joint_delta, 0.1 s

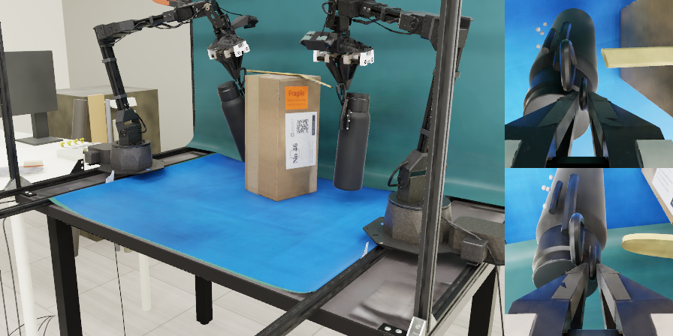R joints -25 -10 -2 -8 97 -111, 166 -194 316, 17 1 -99, 11 99 3, 5. L joints 23 -14 2 13 85 -51, 178 175 327, 32 -17 -93, -27 -96 8, 5. Camera -990 -812 438, 76 60 -25, 62 -78 0

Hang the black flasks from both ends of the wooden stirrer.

R496517488498502500495 L500498492510492500495
